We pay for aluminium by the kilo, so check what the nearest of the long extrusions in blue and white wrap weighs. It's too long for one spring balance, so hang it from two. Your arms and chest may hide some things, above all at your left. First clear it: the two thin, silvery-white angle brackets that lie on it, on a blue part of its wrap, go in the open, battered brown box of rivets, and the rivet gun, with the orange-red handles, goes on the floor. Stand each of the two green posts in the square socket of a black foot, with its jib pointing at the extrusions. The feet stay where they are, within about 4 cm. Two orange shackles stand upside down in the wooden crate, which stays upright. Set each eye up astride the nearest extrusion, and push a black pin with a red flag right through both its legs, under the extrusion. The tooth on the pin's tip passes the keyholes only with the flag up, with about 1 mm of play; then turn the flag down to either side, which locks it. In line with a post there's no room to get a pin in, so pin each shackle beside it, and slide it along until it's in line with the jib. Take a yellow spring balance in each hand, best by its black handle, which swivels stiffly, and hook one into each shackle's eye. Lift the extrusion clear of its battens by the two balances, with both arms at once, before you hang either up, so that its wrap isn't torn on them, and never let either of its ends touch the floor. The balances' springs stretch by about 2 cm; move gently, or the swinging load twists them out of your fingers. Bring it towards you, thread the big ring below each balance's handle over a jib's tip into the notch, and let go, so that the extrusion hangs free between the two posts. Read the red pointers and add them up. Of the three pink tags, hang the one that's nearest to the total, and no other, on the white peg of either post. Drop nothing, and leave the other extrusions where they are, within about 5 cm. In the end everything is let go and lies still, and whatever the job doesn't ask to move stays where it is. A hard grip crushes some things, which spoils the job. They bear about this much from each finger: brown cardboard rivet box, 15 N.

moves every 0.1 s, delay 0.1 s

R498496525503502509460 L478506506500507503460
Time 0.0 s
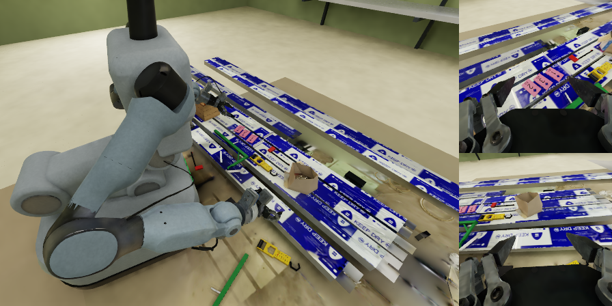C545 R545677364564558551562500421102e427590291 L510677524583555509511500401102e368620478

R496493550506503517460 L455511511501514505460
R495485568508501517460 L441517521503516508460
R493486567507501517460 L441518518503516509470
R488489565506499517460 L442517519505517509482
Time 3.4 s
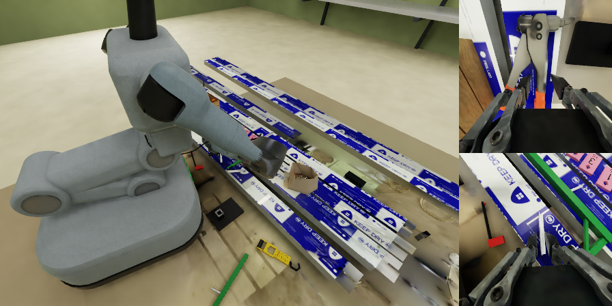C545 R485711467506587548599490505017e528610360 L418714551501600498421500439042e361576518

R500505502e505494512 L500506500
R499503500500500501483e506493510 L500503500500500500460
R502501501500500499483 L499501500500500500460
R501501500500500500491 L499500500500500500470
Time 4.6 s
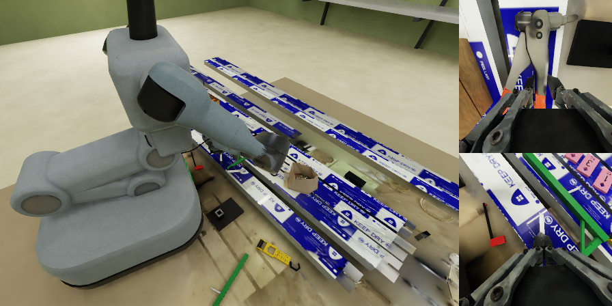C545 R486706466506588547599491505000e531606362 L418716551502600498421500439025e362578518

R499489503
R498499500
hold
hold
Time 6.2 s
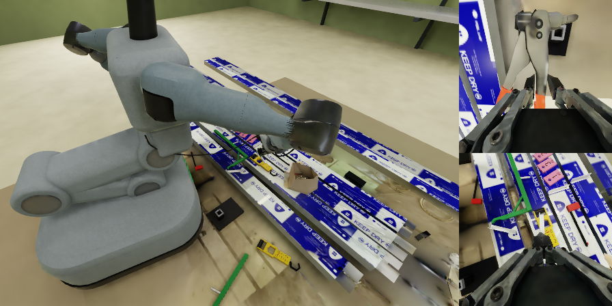C545 R543688441487588545593495537000e546563339 L375706535513599492421506439025e339562490

R568488476498493499500 L444520476502499503490
R568491473498494498500 L447521477502499503490
R568493472498495497500e500504502 L446524478502499504490
R566495470499496497500e500510503 L447526478502499505490
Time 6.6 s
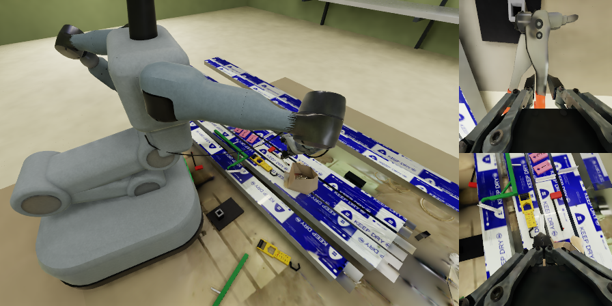C545 R568684431482589542588496547000e546560339 L353715526509599496421505439025e336563481

R564496471501497497500 L450528481502500506490
R565499469500497495500 L453530483502500506490
R541500481500499496500 L470529489502499504490
R517500493 L485528494
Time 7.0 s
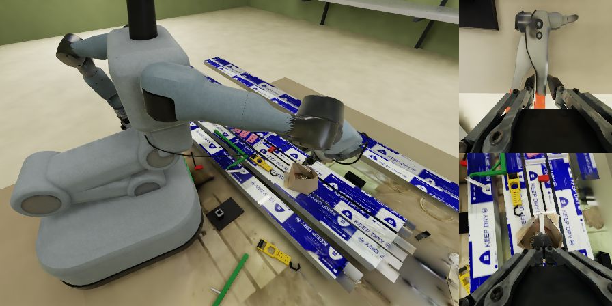C545 R591682420483590541585492552000e546563342 L335726519502600499420501440025e337570478

L497519500
L499511501
L497504500
L498501500
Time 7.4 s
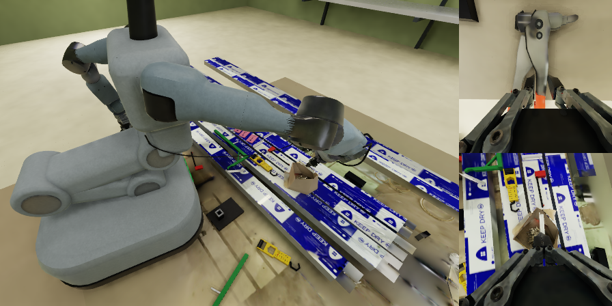C545 R593682418484590541585491552000e547564342 L333733518501600499421501439025e338577477

hold
hold
hold
R498517503 L499500500500500500520
R496535506 L499500500500500500520
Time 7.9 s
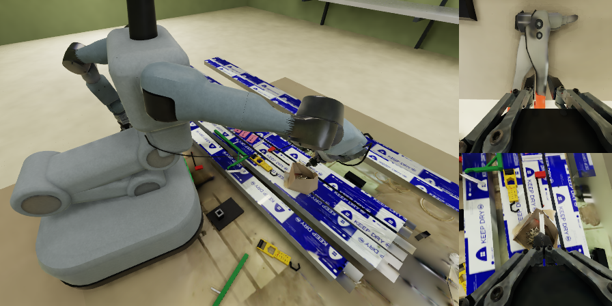C545 R593683419484590541585491552000e546565344 L333734518501600499421501439025e338576477

R495543504 L503479501500500501517
R500541499 L508458502501500501505
R504527497 L533459510503501501500
R504515498 L555470514504501502500
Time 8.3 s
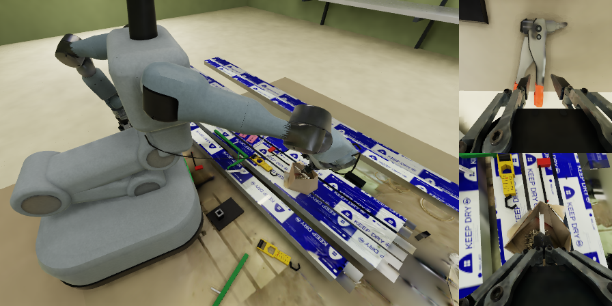C545 R591699421483590541584491553000e546575350 L333724519498600501421499438043e336568477

R504504500 L572476516504501501500
R502501500 L572478515504501501500
L571478513503501501500
L571477511503501502500
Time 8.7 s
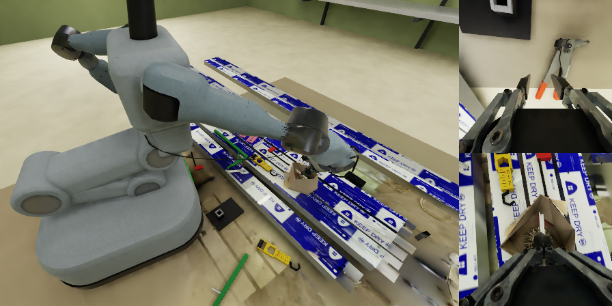C545 R592701420484590541585491553000e545577352 L356714525493600506422498438043e336562480

L570476512502502502500
L572477510501502501500
L570476512502502501500
L570476511501502501500
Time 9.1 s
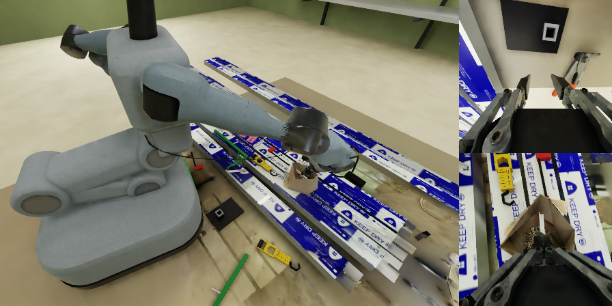C545 R592701420484590541585491552000e545577352 L381704529487599509422496438043e339565489

L569475512501501501500
L568475514501501500500
L566476514500502500500
L564476516
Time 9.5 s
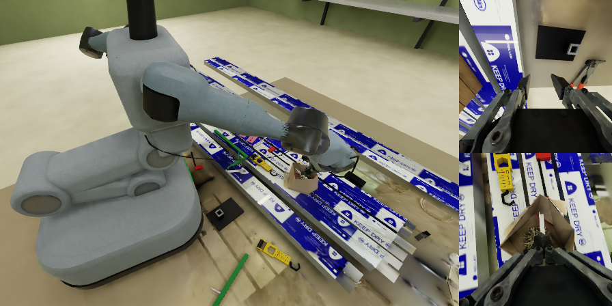C545 R592701420484590541585491552000e545577352 L407695534484598510421494438043e348570504

L563476519500501500500
L560476522
L557477529
L554478532500500498500
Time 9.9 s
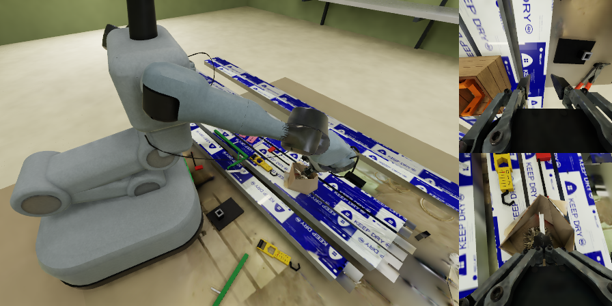C545 R592701420484590541585491552000e545577352 L432685542484598509421493439043e364571522

L551480539500499497500
L548481545501499496500e540478528
L542482552502498495500
L540483554501497494500
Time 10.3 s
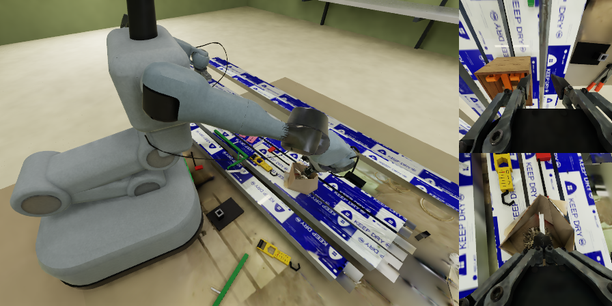C545 R592701420484590541585491552000e545577352 L452677557489599508421496439043e381565535

L525492530500498495500
L510496511e505502502
hold
hold
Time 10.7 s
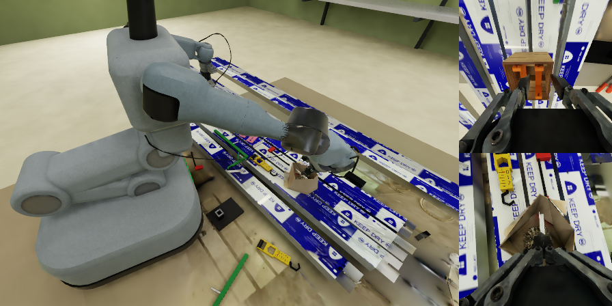C545 R592701420484590541585491552000e545577352 L461674567494599509422500438043e384572535

hold
hold
R500500500499500501517 L501515500
R500500500499500501517 L502530500499500501500
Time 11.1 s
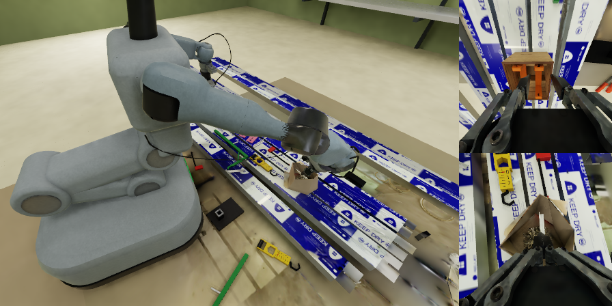C545 R592701420484590541585491552002e545576351 L461674567494599509422501438043e384573535

R501480498500499500513 L499534498
R501460493 L499526501e507511499
R485456493503492504500 L498517504e505501502
R463464498505483508500 L497512502
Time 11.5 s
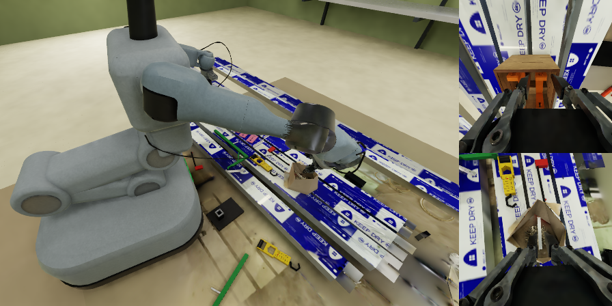C545 R592691418482589541584492554016e546571347 L461686567493599508422499438043e387580534

R445482504506477509500 L498507502
R441492508507475507500 L500506500
R436502509506474505500e497513499 L500503500500500500466
R436506511505474503500e497516500 L500502500500500500466
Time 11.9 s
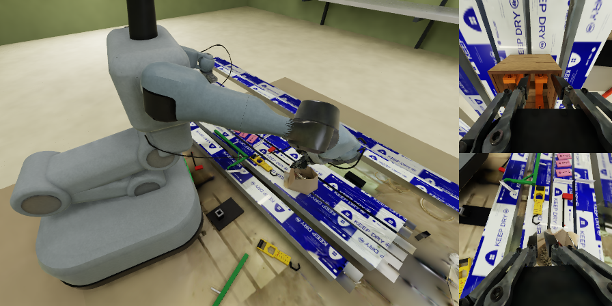C545 R571684419461583540563493577016e546568344 L460688568493599508422499438038e387581534

R436508515505475501500 L500501500500500500476e502493503
R437511515504476499500 L500501500500500500484e502492504
R436514516502477497500 L499501500500501500484
R437517514500478494500e499511507 L500501500500500500484
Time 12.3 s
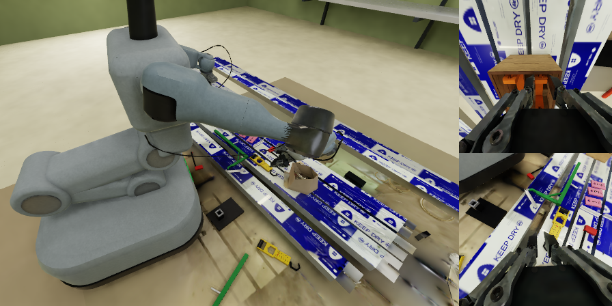C545 R547688424450582529532487594016e546572346 L461688568493599508422499438026e388579535

R437518516498480492500e498513509 L500501500
R437517521498483491500
R437517522496484489500
R438518518494485488500
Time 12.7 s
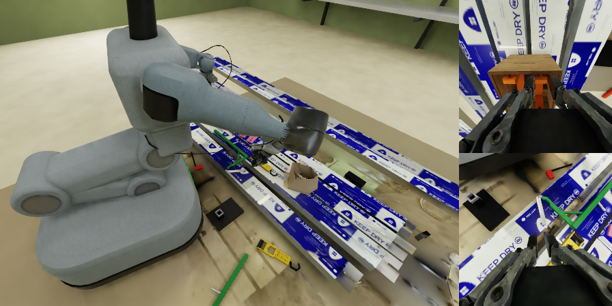C545 R524697431457589513505488599016e546575351 L461688568493599508422499438026e388579535

R460511510496490493500
R483503501498496499500e498507506 Le501494503
R504502495e499504496 Le501494503
R502501498
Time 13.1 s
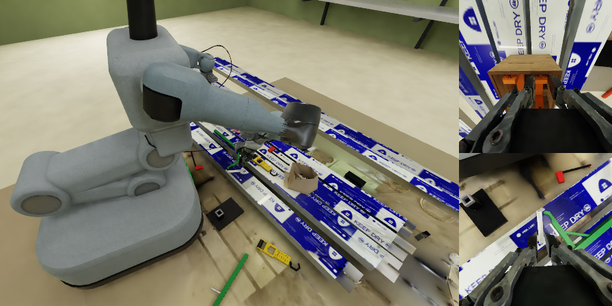C545 R511700435464593505493492599016e546578359 L461688568493599508422499438026e388579535

R502500499
R502501498
R502501499
hold
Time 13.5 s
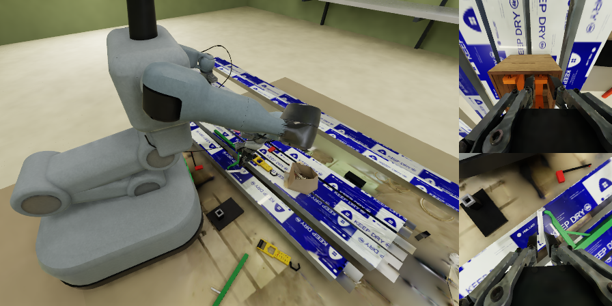C545 R511700435464593505494493600016e545578359 L461688568493599508422499438026e388578535

hold
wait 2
R494512500 L499479501
R489524501500499500500 L499457501
R487526499 L502443504
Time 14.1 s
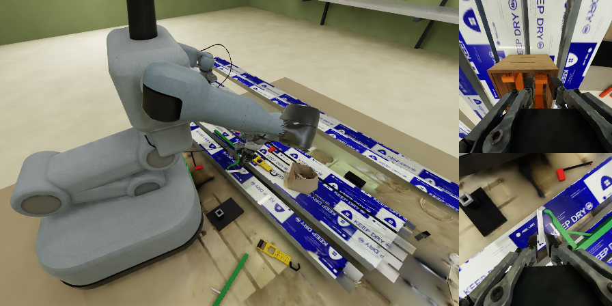C545 R510703435464593504493493600016e545580360 L460684567492599507422498437026e387574536

R491522499 L503445501
R495515499 L501447499
R496511499 L500446500
R498508500 L500467500
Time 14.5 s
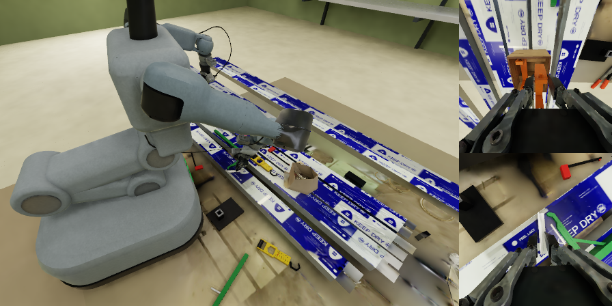C545 R507711435464593504493493599016e543585363 L460662568493599507422499437026e385558538

R498506500 L500490500
R499503499500500500483 L499501497
R500501499500500500483e498504496 L499500498
R501501499500500500491
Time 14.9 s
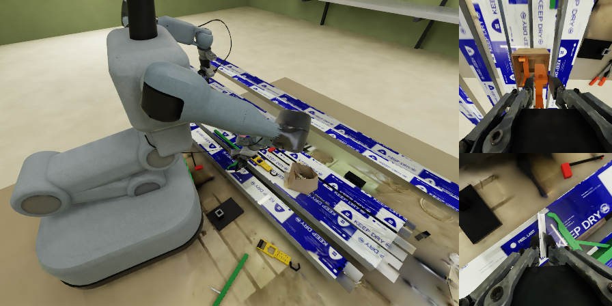C545 R506712435464593504493493599005e543586363 L460656569493599508422500438026e385551538

hold
hold
hold
R500493499
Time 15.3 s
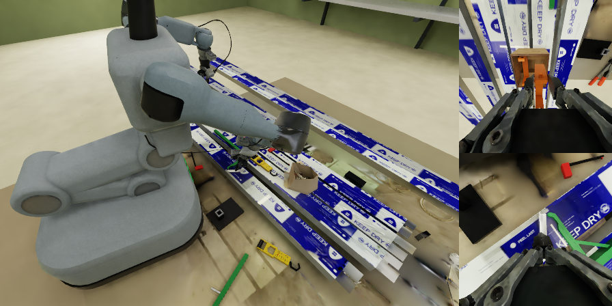C545 R506713435464593504493493599000e542587362 L460656568493599508422499438026e385551538

R500486499
R500473501
R499463503
R499474504
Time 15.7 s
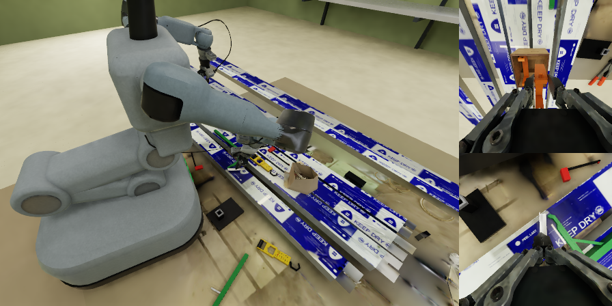C545 R506706434464593503493494600000e544584360 L460656568493599508422499438026e385551538

R498490504
R498498501
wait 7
R523491496501506500500
R546481493502512499500
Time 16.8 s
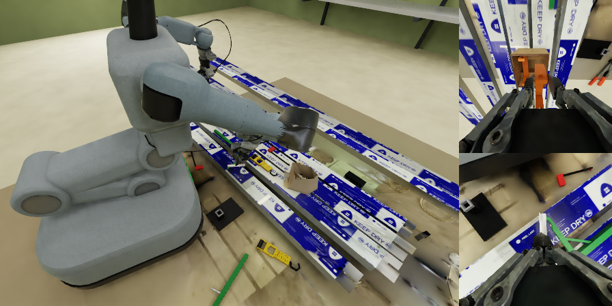C545 R507700435463593505494493600000e545580358 L460656568493599508422499438026e385551538

R563477491502516497500
R560478493502516498500
R560480491501516499500
R562482490500516499500e496496476
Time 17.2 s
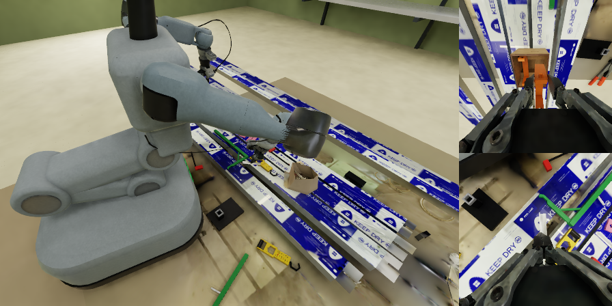C545 R529692432467593514515491598000e545574346 L460656568493599508422499438026e385551538

R564484489500517499500e496499479
R562485489501519499500
R563488487500519499500
R564488487499519499500
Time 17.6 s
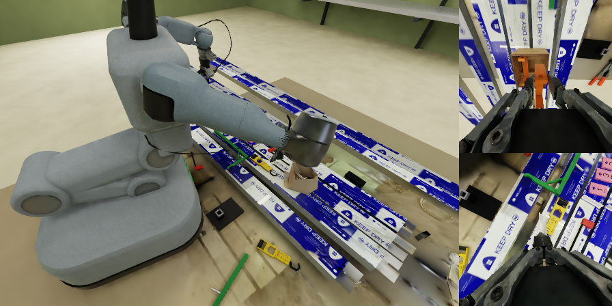C545 R553685427471593522539490592000e544572339 L460656568493599508422499438026e385551538

R566491487498520498500
R567492486498521498500
R566494486498522498500e499508505
R566496487497523497500e500510509
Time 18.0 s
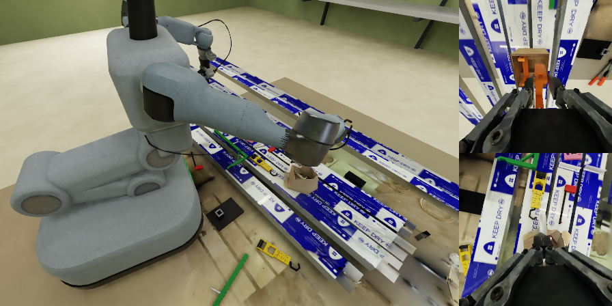C545 R578681423480594527563492577000e544571339 L460656568493599508422499438026e385551538

R538499493499514498500
R513500498500504500500
hold
hold
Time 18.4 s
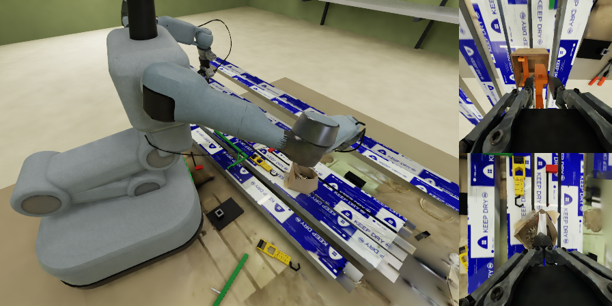C545 R591681420486595528575492566000e544573340 L460656568493599508422499438026e385551538

hold
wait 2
R500519500
R500537500
R498545497
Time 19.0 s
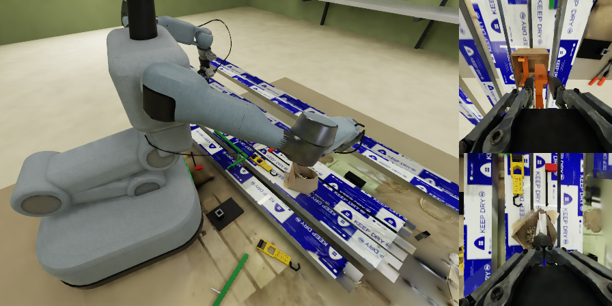C545 R591685421486595529574491566000e544576342 L460656568493599508422499438026e385551538

R501541495
R502527495
R502517496
R503507497
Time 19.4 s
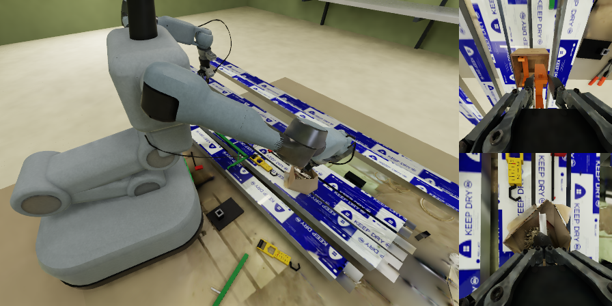C545 R591698421485595529575492566000e543583348 L460656568493599508422499438026e385551538

R501503498
hold
hold
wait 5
R500500500500500499517 L511489480499504496490
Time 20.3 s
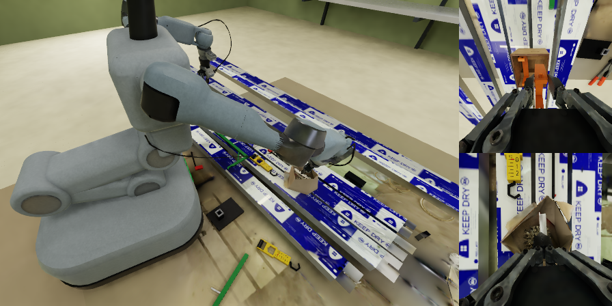C545 R591700420485595528575492566000e543583349 L460656568493599508422499438026e385550538

R500500500500500499517 L522477460497507493490
R500479498500500500513 L525473451495509492490
R502458495 L527476449494509491490
R493447505503506506540 L528476451493509491490
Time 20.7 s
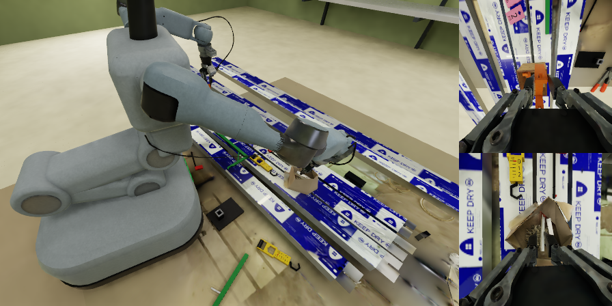C545 R591695418486595527575492566016e543581346 L469648553504600502417504444026e384540537

R479449516506511512540 L531477449491509491490
R466457524509514517540 L532479451490508490490
R461461525510517520526 L535479450488507489490e500510502
R458464523511517523514 L535481451486507489490
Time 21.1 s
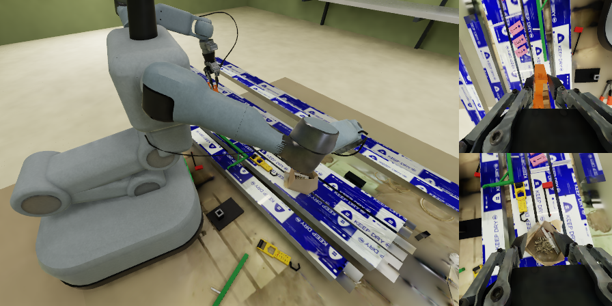C545 R582675425474588540586503550061e542576336 L481639532517598487412509453026e383539536

R458464520512516523505e486514473 L536482451485507488490
R460466515512515524500e484515472 L535483450484506487490
R459465514512514525500 L535483450484505487490
R462466510512513525500 L532484449483505486490
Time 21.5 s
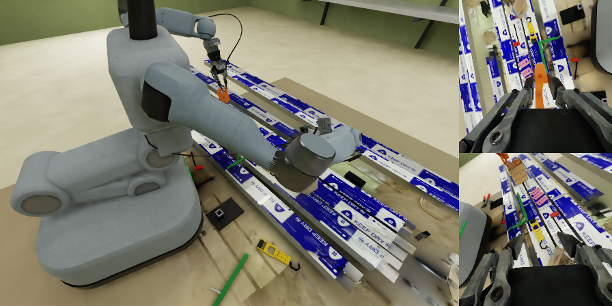C545 R566660433458566562591528531070e537580326 L495632511531588464410514459026e384547537

R464467508512511525500 L532483447482504484490
R466471505512510526500 L526485448482504483490
R468472505512509527500 L523486444481504482490
R470475502511508527500 L518486444482503481490
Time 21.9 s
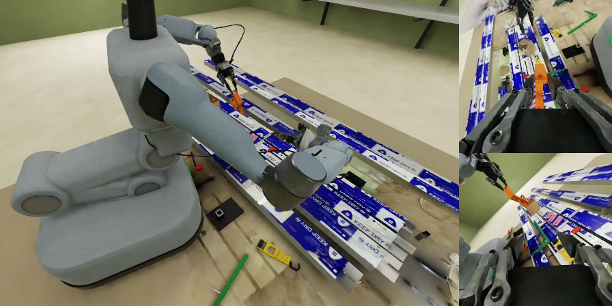C545 R553646436451535580579556524070e530585318 L509624490547566441413526459026e385554538

R472477502511507527500 L515484441483503479490
R475480501511507528500 L510482440484503478490
R477482501510506529500 L508481439484503477490
R478484501510505529500 L502490462490502487490e499533495
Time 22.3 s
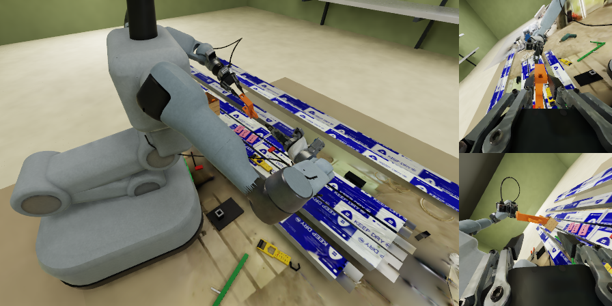C545 R544636437454500589555579528070e523592314 L516616467561532428423543454026e386560538

R479485503511505529500e479525497 L498498487496501498490e498515497
R486493502506502517500e486517498 L501498501
R493498501501500504500 L501498500
R501496501
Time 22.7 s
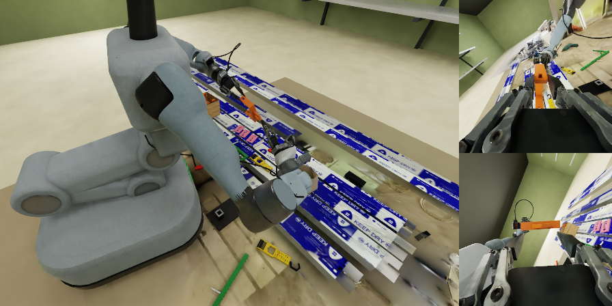C545 R538632437462477590530589535070e518599313 L516615460562524425425545452026e385567537

R500498500
hold
hold
hold
hold
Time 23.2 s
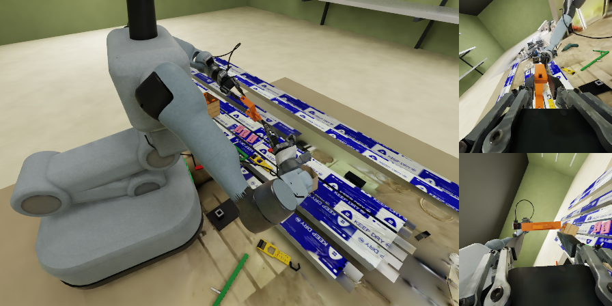C545 R538632437462477590531588535070e518599313 L516614460562524425425545452026e385567537

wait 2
R494499517501499501500
R489499533501498502500
R487495534501498502500
R489494525
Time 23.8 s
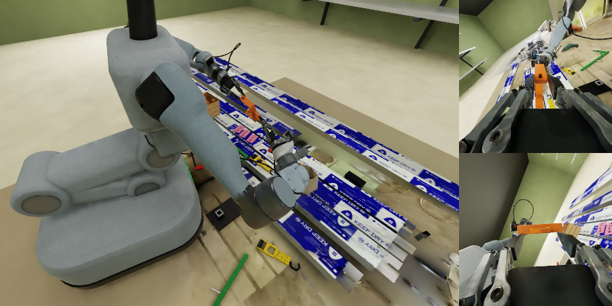C545 R536631445461477589529589536070e518601316 L516614460562524425425545452026e385567537

R493495515
R494495510
R498498504501500500461
R499498502501500500461
